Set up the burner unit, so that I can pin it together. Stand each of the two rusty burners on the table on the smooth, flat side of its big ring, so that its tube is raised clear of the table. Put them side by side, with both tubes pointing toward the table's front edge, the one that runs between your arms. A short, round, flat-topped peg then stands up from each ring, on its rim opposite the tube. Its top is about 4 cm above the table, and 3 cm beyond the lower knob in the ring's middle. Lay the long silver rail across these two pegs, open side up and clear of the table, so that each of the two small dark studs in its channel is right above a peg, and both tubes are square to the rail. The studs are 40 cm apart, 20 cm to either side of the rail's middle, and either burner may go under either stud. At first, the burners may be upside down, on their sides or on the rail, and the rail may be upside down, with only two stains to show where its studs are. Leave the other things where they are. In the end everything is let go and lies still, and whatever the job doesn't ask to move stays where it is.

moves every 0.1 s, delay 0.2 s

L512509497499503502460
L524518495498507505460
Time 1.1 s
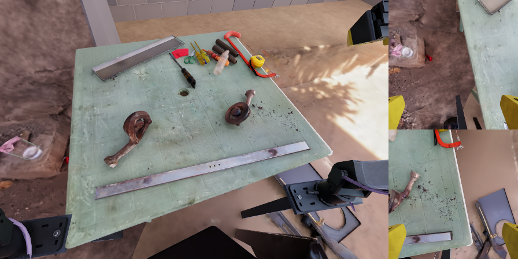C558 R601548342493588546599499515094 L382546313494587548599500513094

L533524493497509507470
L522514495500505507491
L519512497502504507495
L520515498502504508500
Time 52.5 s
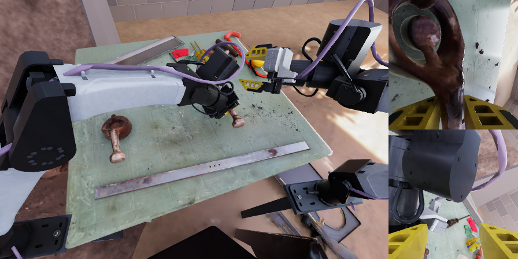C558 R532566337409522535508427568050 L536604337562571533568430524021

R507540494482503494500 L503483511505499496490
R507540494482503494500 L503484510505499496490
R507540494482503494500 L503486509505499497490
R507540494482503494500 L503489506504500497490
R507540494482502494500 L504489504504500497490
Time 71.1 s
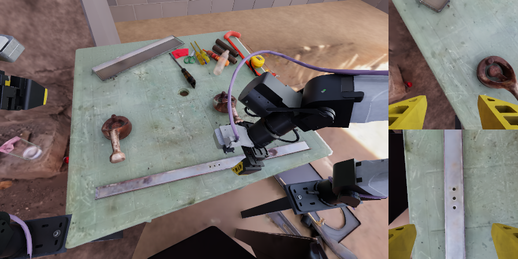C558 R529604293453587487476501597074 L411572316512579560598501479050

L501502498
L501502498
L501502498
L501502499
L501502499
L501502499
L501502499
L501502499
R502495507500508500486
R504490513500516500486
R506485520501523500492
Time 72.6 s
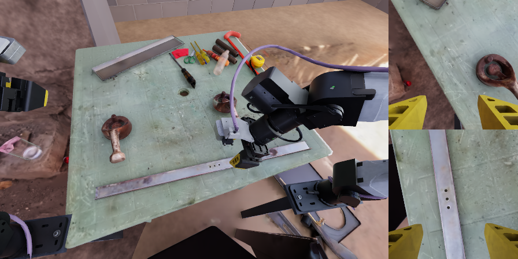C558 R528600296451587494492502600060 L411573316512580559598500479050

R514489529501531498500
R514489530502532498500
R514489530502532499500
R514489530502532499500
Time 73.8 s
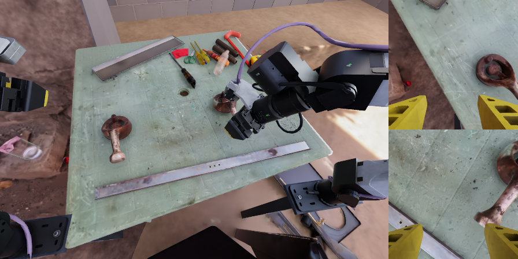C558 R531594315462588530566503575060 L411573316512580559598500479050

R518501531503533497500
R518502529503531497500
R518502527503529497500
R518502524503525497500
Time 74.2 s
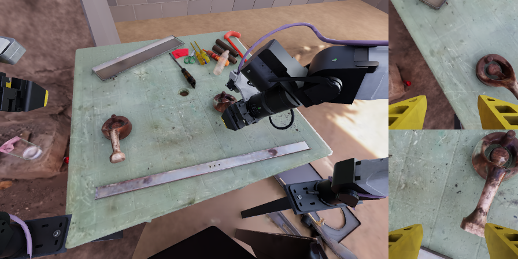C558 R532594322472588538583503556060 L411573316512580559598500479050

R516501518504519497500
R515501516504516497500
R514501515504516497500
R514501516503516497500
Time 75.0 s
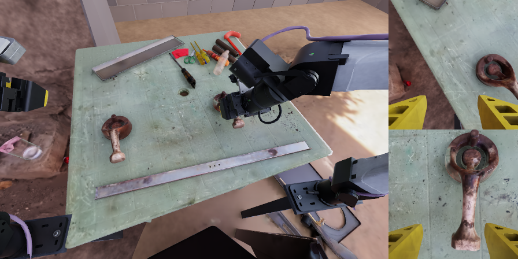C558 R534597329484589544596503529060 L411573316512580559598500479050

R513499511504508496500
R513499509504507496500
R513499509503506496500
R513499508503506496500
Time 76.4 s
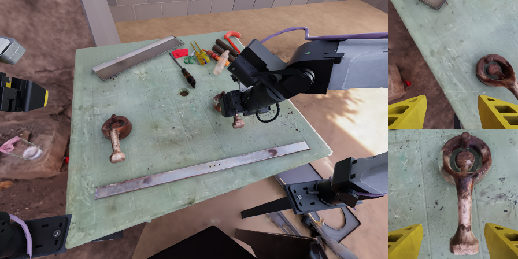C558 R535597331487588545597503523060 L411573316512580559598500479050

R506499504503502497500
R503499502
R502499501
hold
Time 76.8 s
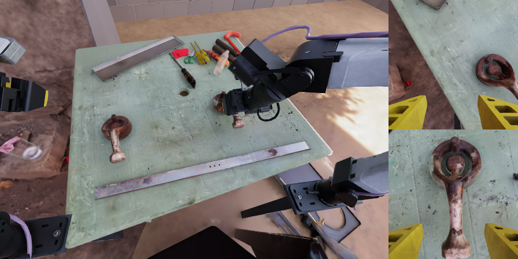C558 R537597332491588547598500520060 L411573316512580559598500479050

hold
hold
hold
hold
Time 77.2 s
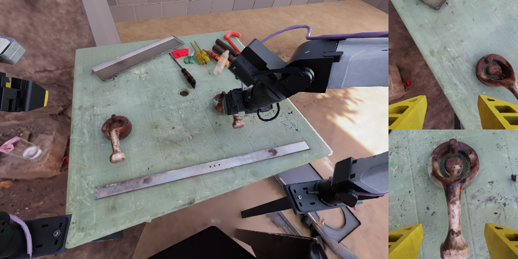C558 R538597333492587548598499519060 L411573316512580559598500479050

R499510505
R498518510
R498522512
R499525512
R499523510
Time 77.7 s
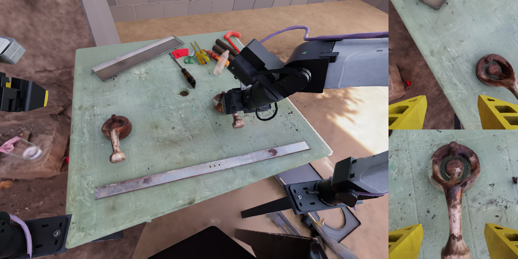C558 R537598334492587549598499519060 L411573316512580559598500479050

R497520509
R497518507
R497515505499497501500
R498515504498497501500
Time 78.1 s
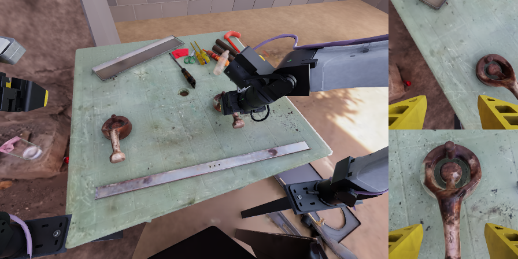C558 R537604338493587549598498518060 L411573316512580559598500479050

R499515503498498501500
R498517502498498501500
R498516500497498501500
R499513499497497501500
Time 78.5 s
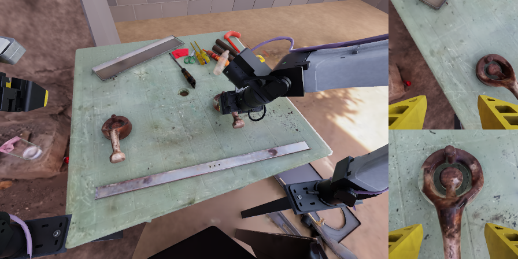C558 R537606340493586550598498518060 L411573316512580559598500479050

R499510498497498501500
R499509498498498501500
R499509497497498501500
R499509497497498501500
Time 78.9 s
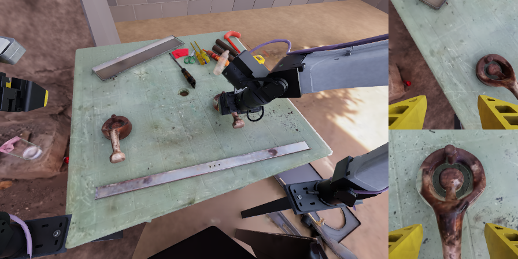C558 R536607341492586550598498518060 L411573316512580559598500479050

R500509496497498500500
R500509496497498500500
R500509496497498500500
R500510496497498500500
R500510496497498500500
R500508497498498500500
R500507497
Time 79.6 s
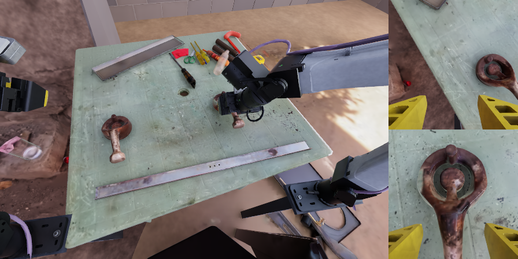C558 R536607341492586550598498518060 L411573316512580559598500479050

R500506498
R500506497
R500505498
R500505498
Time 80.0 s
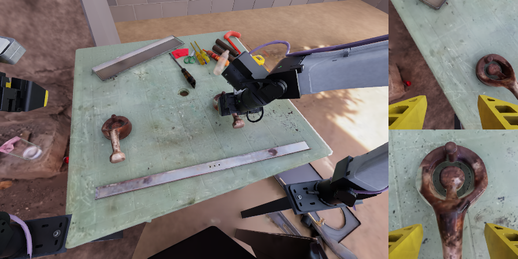C558 R536608341492587549598498519060 L411573316512580559598500479050

R500505498
R500505498
R500505498
R500505498
R500504498
R499502499
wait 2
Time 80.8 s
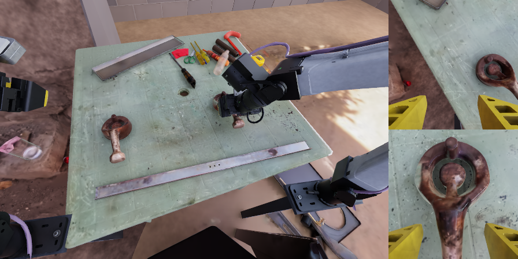C558 R536609340491587548598499520060 L411573316512580559598500479050

R499501500499500500460
R499501500499500500460
R500501500499500500460
R500499500500500500479
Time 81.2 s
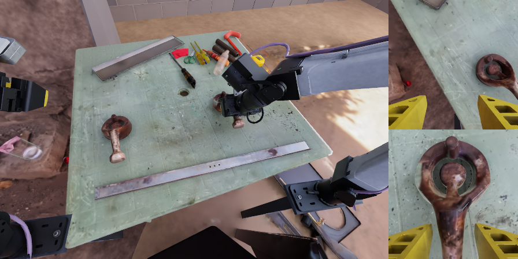C558 R536609340491587548598499520031 L411573316512580559598500479050

R500499500500500500480
R500499500500500500480
R500499500500500500480
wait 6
R500493501
R500488501
R501486502500496500490
R502484503500493500490
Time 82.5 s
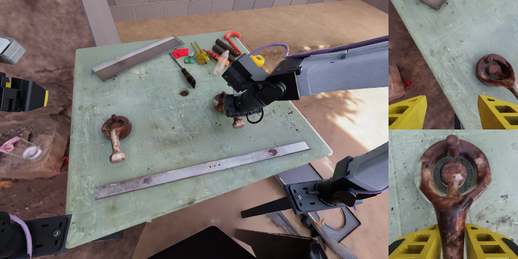C558 R536609340491588548598499520021 L411573316512580559598500479050

R503486505501490501490
R503487505501488501490
R502491504502490502490
R500495503503492502490
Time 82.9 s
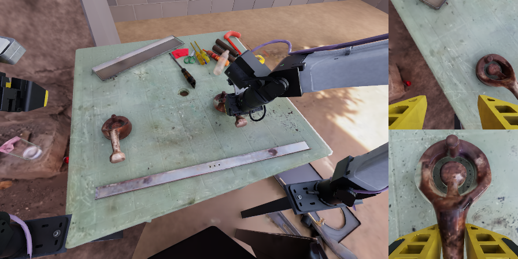C558 R538609341489589545596498527021 L411573316512580559598500479050

R497496502503494503490
R496498502503496503490
R496501501502497503490
R497500500502498503490
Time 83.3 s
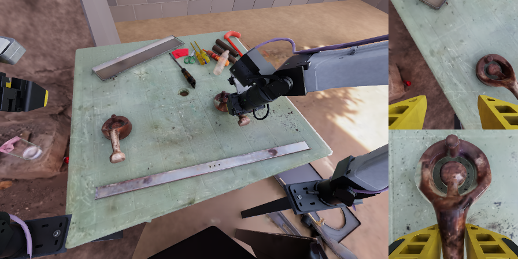C558 R539609341487589545595497532021 L411573316512580559598500479050

R497501500
R498501499
hold
hold
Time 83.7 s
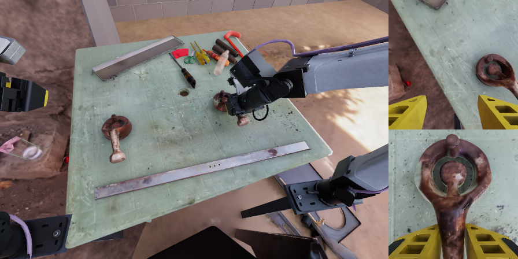C558 R538609342485588546594499533021 L411573316512580559598500479050

hold
hold
hold
hold
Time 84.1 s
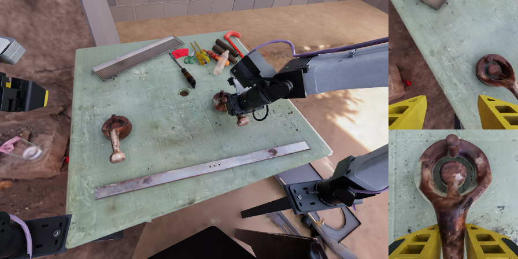C558 R538609342485587546594499533021 L411573316512580559598500479050

hold
hold
hold
R500500499499500500540
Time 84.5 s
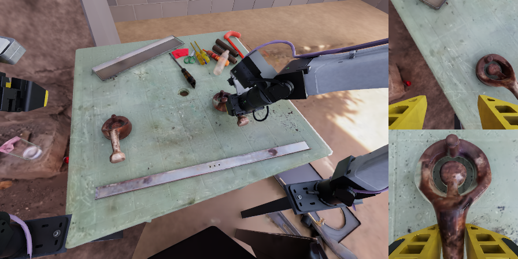C558 R538610342484587547594499534021 L411573316512580559598500479050

R500500499499500500540
R500499500500500500540
R501499501500501499512
R501498502501501499506
R501498502
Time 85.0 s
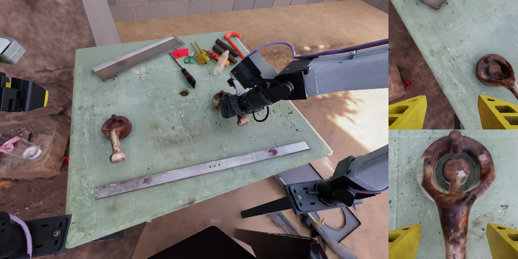C558 R538610341483588545594500534066 L411573316512580559598500479050

R501498502
R501498502
R501498502
R501498502
R503483496
R505469490
R505459485501498500500
R502452483502496501500
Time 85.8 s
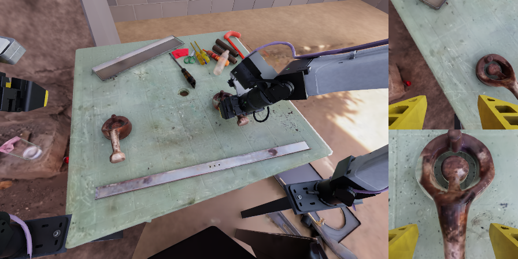C558 R539610340484588544594500535069 L411573316512580559598500479050

R498460481502490500500
R497470477500485499500
R494481474499479498500
R491485473499474499500
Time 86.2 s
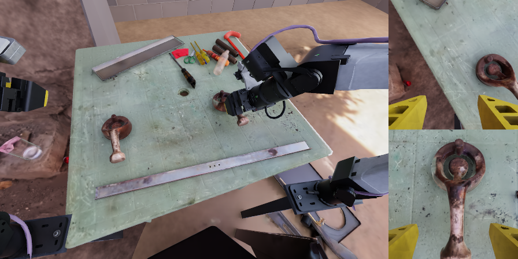C558 R539597334480587545591500541069 L411573316512580559598500479050

R488489472500471499500
R488493470500470499500
R489499468499469499500
R490501467498469499500
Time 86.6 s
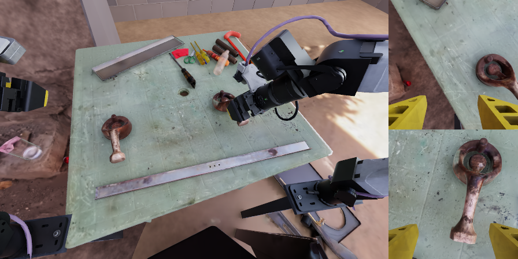C558 R537593327471587540581500559069 L411573316512580559598500479050

R489502468499469499500
R488501468499469500500
R488502467499468500500
R488503468499468501500
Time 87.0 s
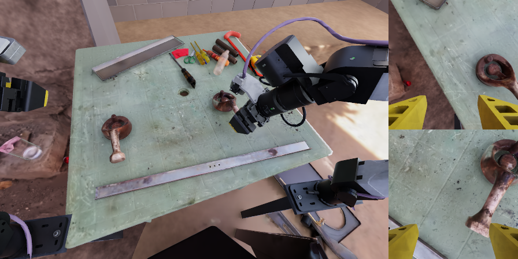C558 R535594319462587530561499579069 L411573316512580559598500479050

R489505467499468501500
R488506467499468501500
R488507466499468502500
R487507467499468502500
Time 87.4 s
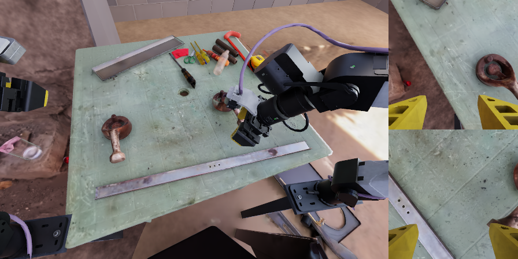C558 R533596310456588518536499593069 L411573316512580559598500479050

R488509469499470502500
R487509472499473502500
R489510476499476502500
R491510479498480502500
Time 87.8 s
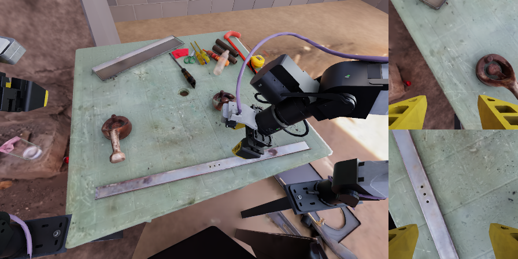C558 R531598302453588504508499600069 L411573316512580559598500479050

R492508483498484502500
R492507485498486502500
R492507486498487501500
R494506487498489501500
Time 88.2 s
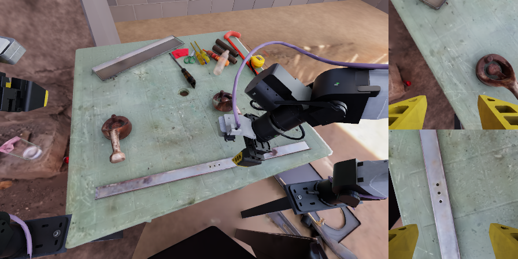C558 R530601297453588496491499600069 L411573316512580559598500479050

R494506487498490501500
R494506487498490501500
R495505489497492501500
R496504491497494501500
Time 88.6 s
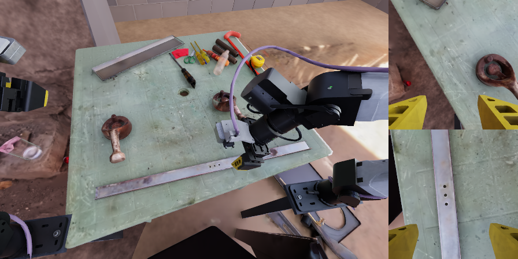C558 R529602295453588493481498598069 L411573316512580559598500479050

R497502493497496501500
R497502493497497501500
R498502493497497501500
R498502494497497501500
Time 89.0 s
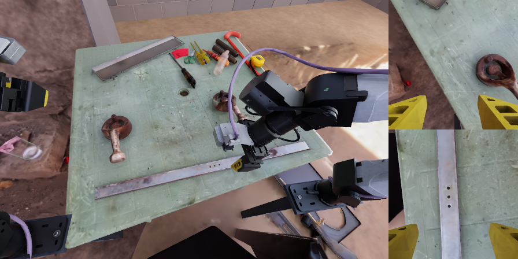C558 R529603294453588491479498598069 L411573316512580559598500479050

R498502494497497501500
R497501494497497501500
R497501494497498501500
R498501494497498500500
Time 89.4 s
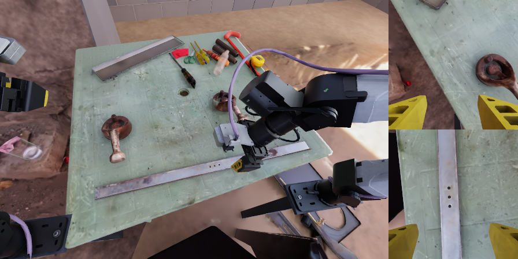C558 R529603294453588491478498598069 L411573316512580559598500479050

R498501494497498500500
R498501494497498500500
R498501494497498500500
R498501494497498500500
R498501495497498500500
R498500496
R499499498
R499499499
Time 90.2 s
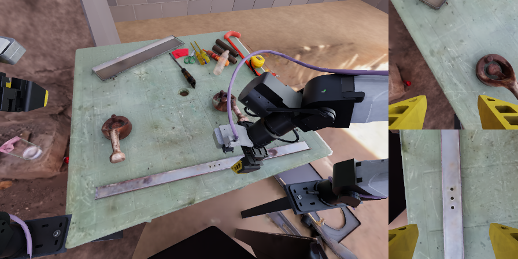C558 R528604293453588488477501597069 L411573316512580559598500479050

R499498499
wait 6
R499511500
R499521500
R499522500
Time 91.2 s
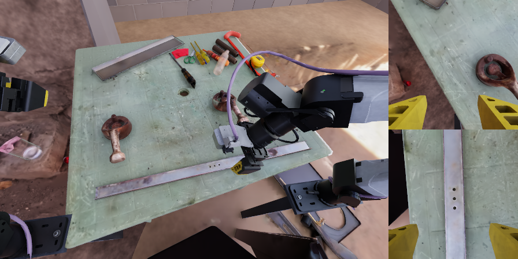C558 R528604293453588487476501597069 L411573316512580559598500479050

R500524500
R498520501
R497519502502500503500
R498516501
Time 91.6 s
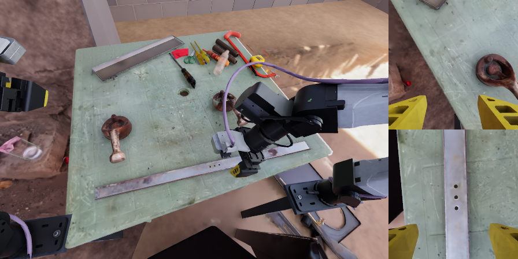C558 R529610292455588487476503597069 L411573316512580559598500479050

R498513501
R498511502
R499512501
R500513501
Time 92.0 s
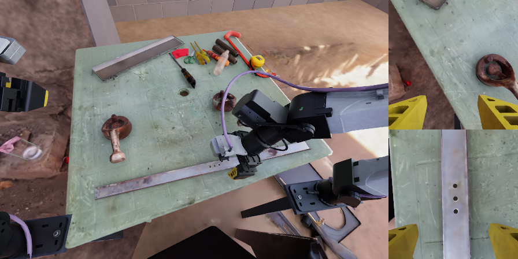C558 R528614292454588487476502597069 L411573316512580559598500479050

R500512501
R500512501
R501509501
R501507500
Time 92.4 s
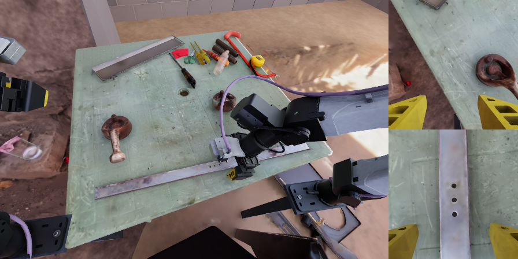C558 R528617292453587487476501597069 L411573316512580559598500479050

R501505500
R501504500
R502504500
R503504500
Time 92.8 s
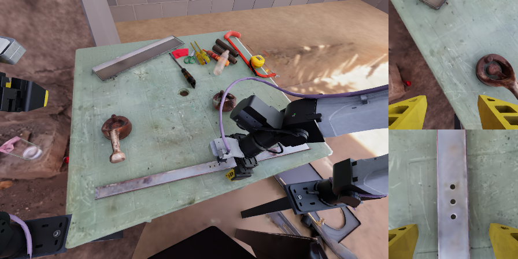C558 R528618292453587487476501597069 L411573316512580559598500479050

R503504500
R503504500
R503505500
R503504500
R502504500
R502503500
R502503500
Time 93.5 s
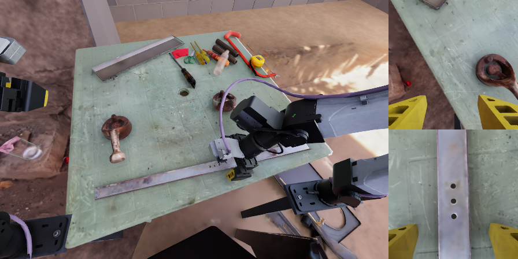C558 R528618292453587487476501597069 L411573316512580559598500479050

R502503500
R502503500
R502503500
R501502500
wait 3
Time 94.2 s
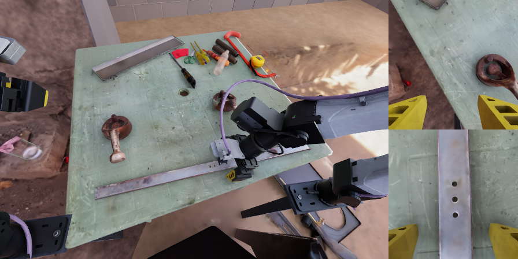C558 R528619292453587487476501597069 L411573316512580559598500479050

R500501501500500500460 L500500500500500500540
R500501501500500500460 L499500500500500500540
R500501501500500500460 L500500500500500500526
R501501500500500499468 L500500500500501500505
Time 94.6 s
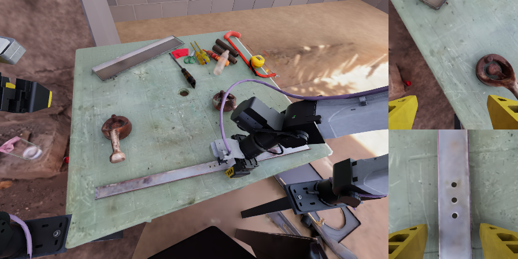C558 R528619292452587488476501597041 L411573316512580559598500479079

R501501500500500499469
R501501500500500499469
hold
hold
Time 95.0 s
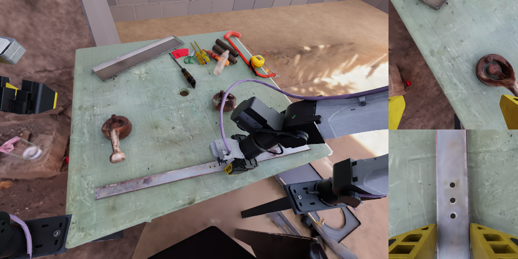C558 R528619292452587488476500597032 L411573316512580559598501479094

hold
hold
hold
hold
hold
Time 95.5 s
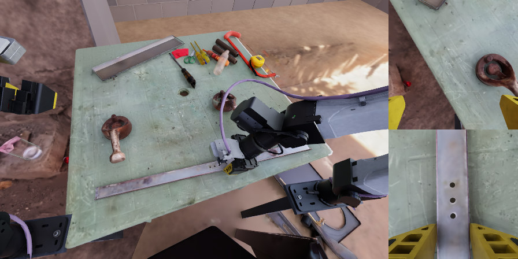C558 R528619292452587488476500597032 L411573316513580559598500478094

hold
R501486500
R501471500
R501470500
R500460500
R497451501501500503490
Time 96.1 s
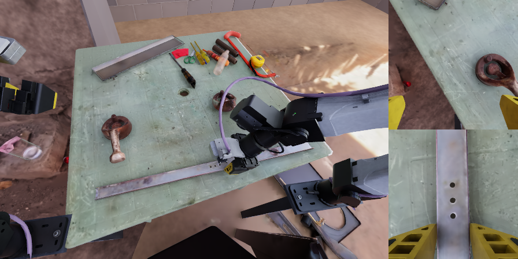C558 R529616292456589486476503597032 L411573316513580559598500478094

R494447503502500505490
R491442505504499507490
R492441506505498507490
R494448506505498506490
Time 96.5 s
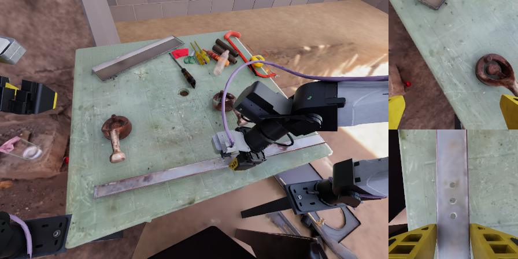C558 R529607292457589486476504597032 L411573316513580559598500478094

R491452511509496508490
R490455516512493509490
R486461524517490511490
R481464531521488513490
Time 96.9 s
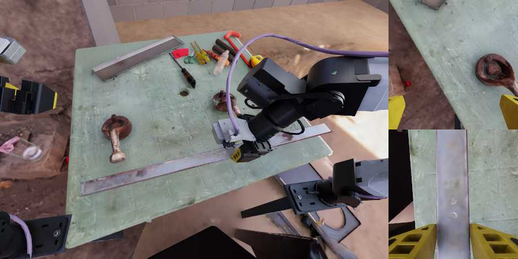C558 R528596293457589488473500596032 L411573316513580559598500478094

R479469536524487515490 L511500504496501492500
R476471539525486516490 L522501508493502484500
R472471540526485518490 L532500511491503478500
R470470542527485520490 L537497512491503474500
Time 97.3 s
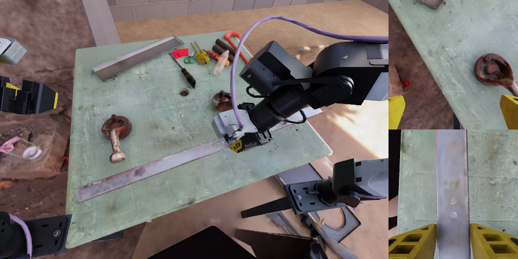C558 R526592299453588495461485591032 L412574316516581557597497477094

R468467542527485522490 L540494512492503473500
R468467542527485522490 L542493513492504472500
R469469540526484523490 L543492514492504471500
R469471538525483523490 L543491516493504471500
